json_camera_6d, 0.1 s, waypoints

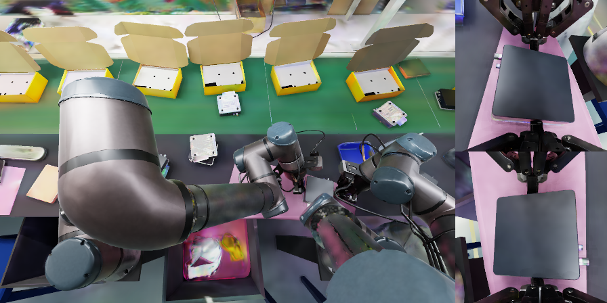R 405 160 710, -19 57 80, 25 -76 60, 0. L 283 144 726, 43 64 63, -24 76 -60, 0. Camera 750, 0 -39 -92
{"right": {"position": [0.405, 0.160, 0.710], "rotation": [-0.949, -0.314, -0.008, 0.247, -0.763, 0.598], "gripper": 0.000}, "left": {"position": [0.283, 0.144, 0.726], "rotation": [0.868, -0.107, -0.485, -0.243, 0.760, -0.603], "gripper": 0.000}}

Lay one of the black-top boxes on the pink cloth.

{"right": {"position": [0.408, 0.155, 0.696], "rotation": [-0.945, -0.325, -0.025, 0.244, -0.758, 0.605], "gripper": 0.000}, "left": {"position": [0.270, 0.135, 0.713], "rotation": [0.866, -0.107, -0.488, -0.246, 0.759, -0.603], "gripper": 0.000}}
